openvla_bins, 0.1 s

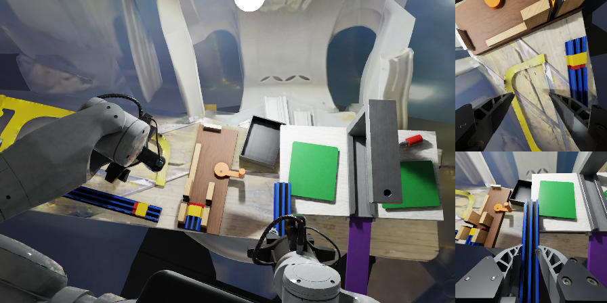R 106 161 869, -2 -22 97, 100 5 3, 26. L -193 7 962, -4 16 99, -50 85 -16, 63. Camera 992, 0 -29 -96

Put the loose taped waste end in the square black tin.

138 137 125 127 128 128 0 139 137 123 127 129 126 225
